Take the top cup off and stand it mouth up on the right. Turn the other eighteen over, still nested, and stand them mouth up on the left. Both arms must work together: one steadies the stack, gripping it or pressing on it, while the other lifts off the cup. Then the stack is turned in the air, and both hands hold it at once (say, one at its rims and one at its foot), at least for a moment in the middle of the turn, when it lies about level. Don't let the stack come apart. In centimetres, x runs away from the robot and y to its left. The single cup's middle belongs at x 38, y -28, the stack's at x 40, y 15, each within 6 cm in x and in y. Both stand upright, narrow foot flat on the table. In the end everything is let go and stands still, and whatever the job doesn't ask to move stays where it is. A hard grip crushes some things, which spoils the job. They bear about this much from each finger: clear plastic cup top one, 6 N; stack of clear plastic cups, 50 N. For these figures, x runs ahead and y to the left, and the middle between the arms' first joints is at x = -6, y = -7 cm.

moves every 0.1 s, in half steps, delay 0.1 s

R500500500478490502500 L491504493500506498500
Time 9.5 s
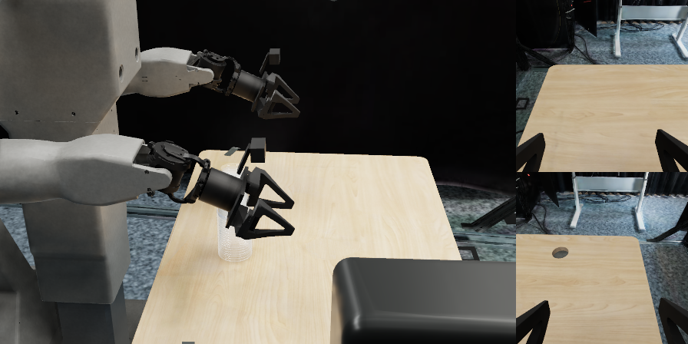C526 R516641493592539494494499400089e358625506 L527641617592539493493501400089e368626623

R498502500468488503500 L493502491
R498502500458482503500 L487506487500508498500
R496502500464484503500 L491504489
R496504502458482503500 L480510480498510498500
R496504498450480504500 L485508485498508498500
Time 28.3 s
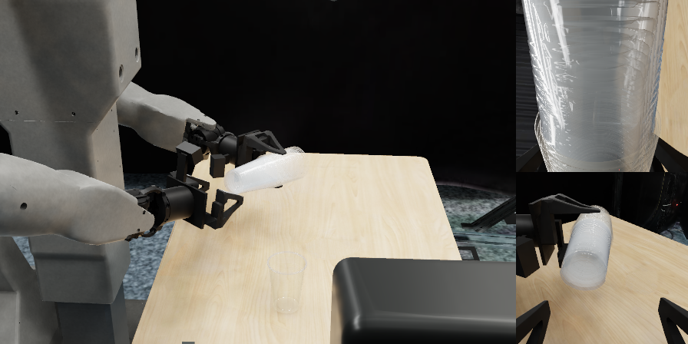C526 R487650534569521570571500430089e394585418 L516652562575502434495600498069e378627641

R521488536e498536524 L513474509507498491490
R523486530502502498484 L504484500
R520498526500500500484 L500490498
R526498526502500500491 L500492498
R528492524 L500490498
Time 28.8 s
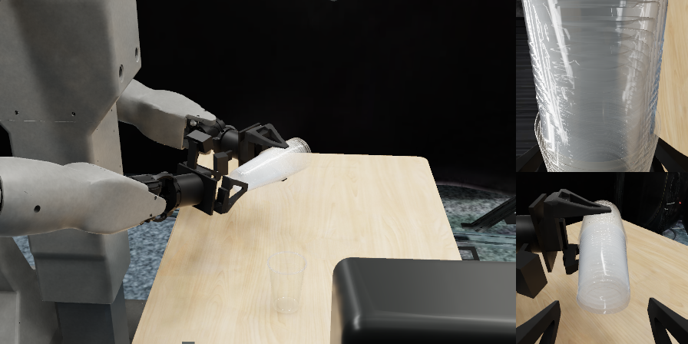C526 R492649542569521569571500430072e395593424 L517650563576502435499600501069e378627642

R524494518 L500494498
R519496513 L500496498
R517496511
R515498511
R515498511
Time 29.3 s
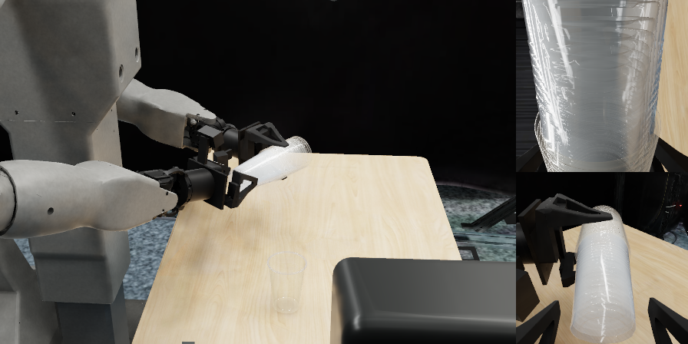C526 R496648546569520569571500429072e397598427 L517649563576502435499600501069e378627642

R515496511
R511496507
R506496504
hold
hold
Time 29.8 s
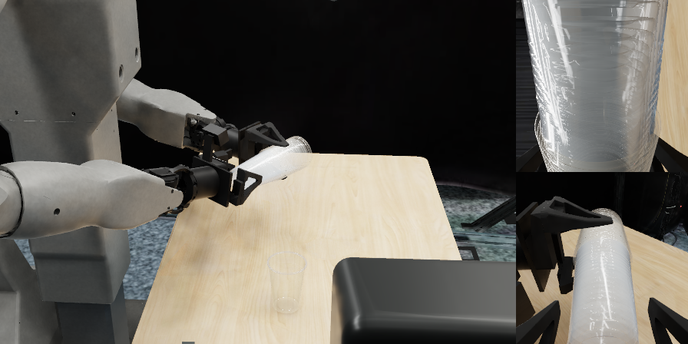C526 R497648547569520569571500429072e398599428 L517649563576502435499600501069e378627642

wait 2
R502500500500500500470
R500500500500500500470
R500500502500500500482
R500500500500500500494
R500500500500500500494
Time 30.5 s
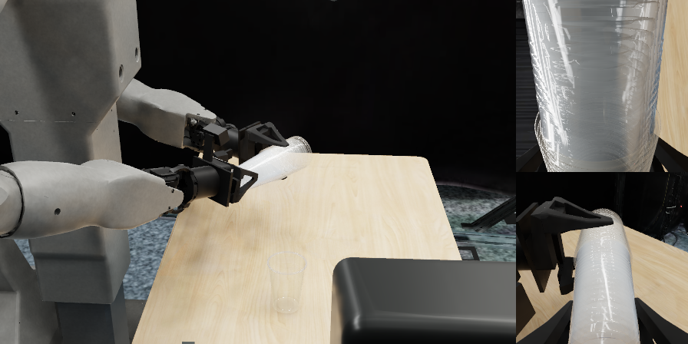C526 R497648547569520570571500430048e398601429 L517649563576502435499600501069e379627644

R500500500500500500494
R505506510500502500504 L505496508507502491490
R507514517 L509492515515502485490
R515522535 L514488529522504476490
R520526545500504500500 L517486539526504474490
R522530554498504500540 L518486545528504472490
R523532556498504500540 L516488545528504472490
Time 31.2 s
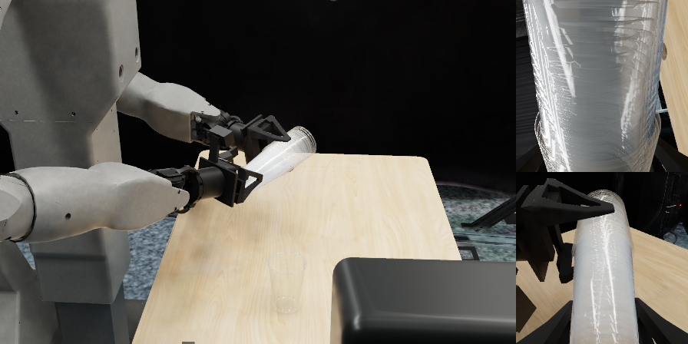C526 R501653556571521568569500428059e399606435 L520647570574500433518596520069e383625651

R508518527500502500531 L514494545528504472490
R492502501502502498511 L514498549528502472490
R482494481e479486486 L514500551528502472490
R478494476 L512504549526502472490
R474484478 L512506549526502472490
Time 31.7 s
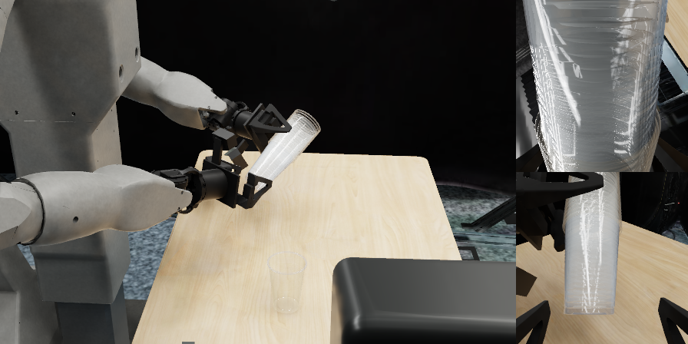C526 R500655558572521567568500427089e399610439 L523644581571497430543581540069e388622663

R476474478 L512508551526502472490
R482472477 L510508551526502472490
R486476481 L512510549526502472490
R491482487 L510514547526502472490
R493484489 L510514547526502470490
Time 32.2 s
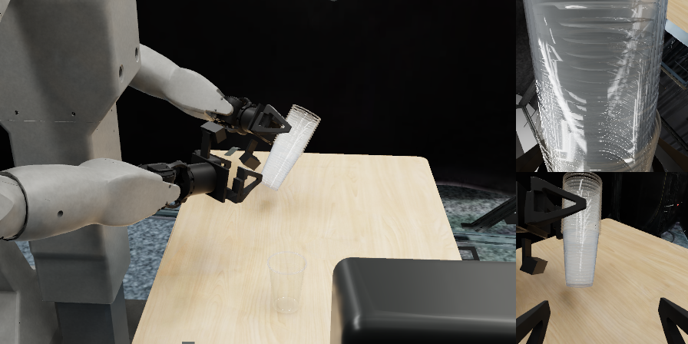C526 R496649554571520567568500427089e396606434 L526648592569497427561557555069e393617673

R495486490 L510518547526500470490
R495488490 L510520547526500470490e534470551
R495488492 L507522538524502470490e541468555
R495488492 L509522537528502470490
R497492492 L513520531528500470490
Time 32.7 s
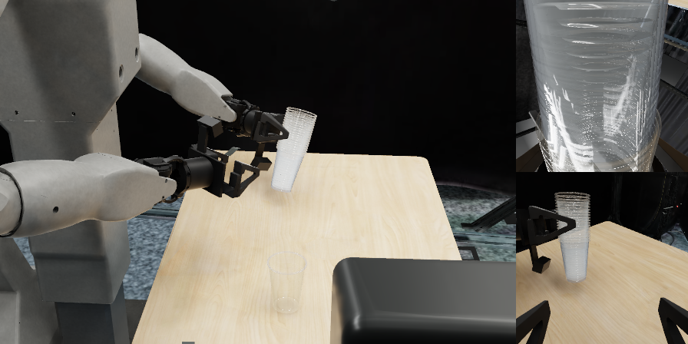C526 R495646554571520567568500427089e396604432 L526652601565495424574525562069e399612682

R500498494 L510516521524498470490e535480531
R500502496 L501518510518500474490e543472541
R500500496 L499514508518504478490
L516504521511498485490
L520502520505500492490
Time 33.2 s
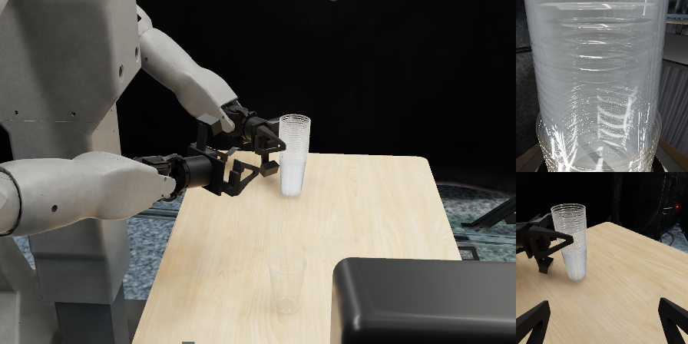C526 R495646553572520567568500427089e396603432 L526657603564494423577501564069e407607689

L515502515
L502506500e517492509
L496506496498500500521e519488513
L496502496500502500521
L503492512502500500515
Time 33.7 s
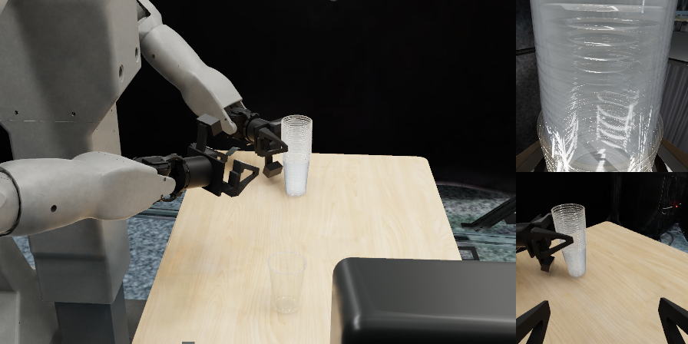C526 R495646553572520567568500427089e395603432 L527657604564493424577501564087e413603693

L495488514
L480474528
L469462535e494438553
L472474530e500446544
L478478528
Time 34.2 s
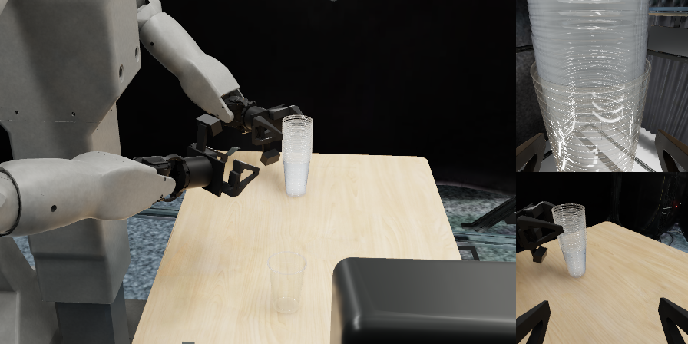C526 R495646553572520567568500427089e395603432 L523651610564494423577499564088e412595700

L482474524
L480476522
L480484520
L485488517
L489490513
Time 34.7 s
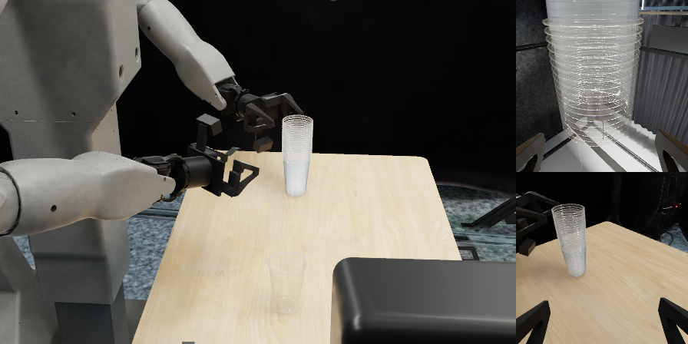C526 R495646553572520567568500427089e395603432 L520646614564494423577500564088e412587706

L491490511
L491492511
L491492513
L493492513
L495494508e486496503
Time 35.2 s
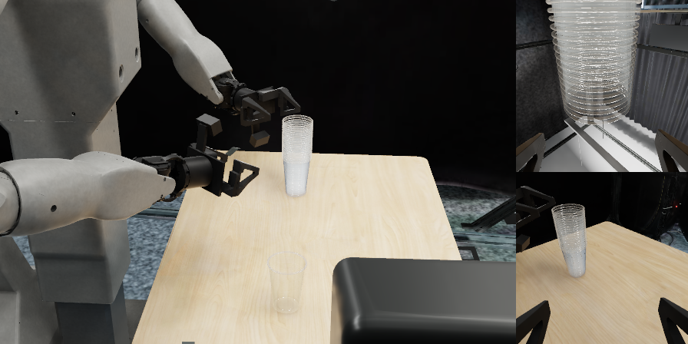C526 R495646553572520567568500427089e395603431 L519643616564494423577500564088e411584708

L496498506e486502499
L494504502
L490510497
L494508498
L496506498
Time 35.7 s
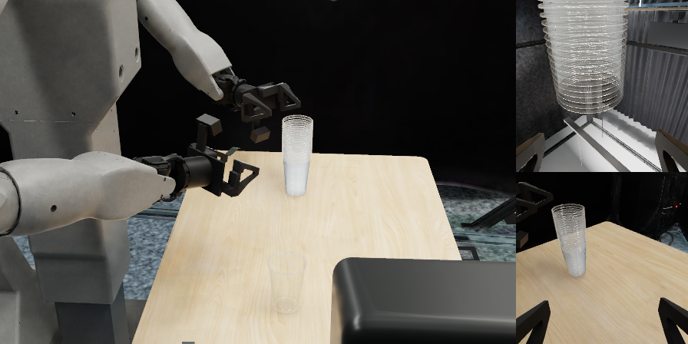C526 R495646553572520567568500427089e395603431 L519642618565493424576499565088e410583709

L496504498
hold
hold
hold
hold
hold
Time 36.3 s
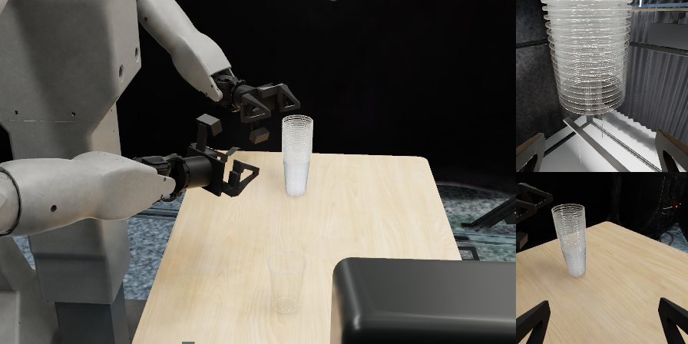C526 R495646553572520567568500427089e395603431 L519642618565494424576499565088e410583708

hold
hold
hold
hold
hold
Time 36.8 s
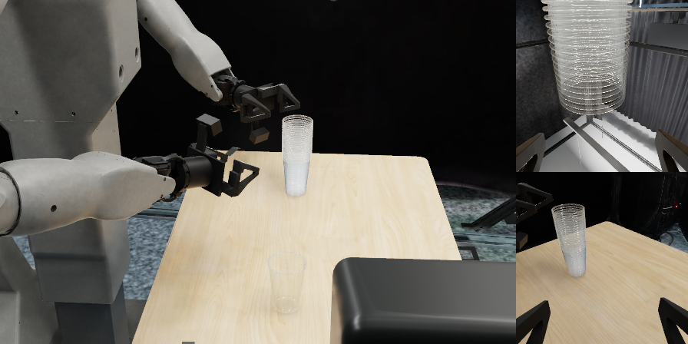C526 R495646553572520567568500427089e395603431 L519642618565494424576499565088e410583708

hold
hold
hold
hold
hold
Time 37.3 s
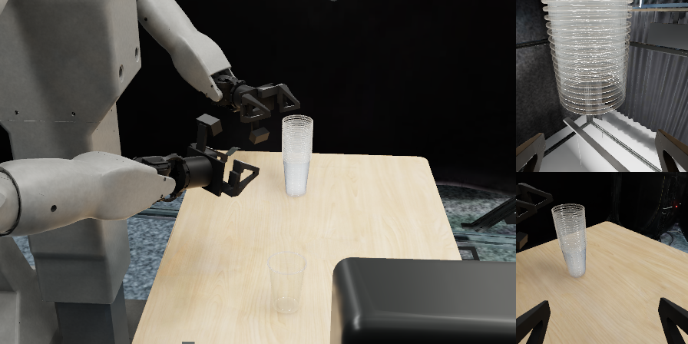C526 R495646553572520567568500427089e395603431 L519642618565494424576499565088e410583708

done
